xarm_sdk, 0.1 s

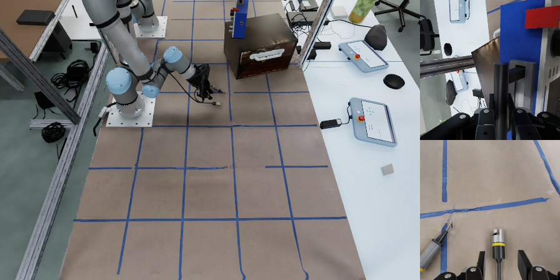R 440 -335 79, 57 -9 -82, -15 -99 1, 39. L 598 6 429, 69 -10 -72, -71 10 -70, 15. Camera 436 -1136 1006, 0 49 -87, 100 -1 0
right.set_servo_cartesian([440.2, -334.8, 78.9, 179.6, -35.1, -8.2])
right.set_gripper_position(381)
left.set_servo_cartesian([597.8, 5.7, 429.0, -135.9, -0.4, -98.1])
left.set_gripper_position(142)

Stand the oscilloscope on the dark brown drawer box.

right.set_gripper_position(382)
left.set_servo_cartesian([710.0, 29.4, 410.8, -135.6, -0.4, -98.2])
left.set_gripper_position(0)
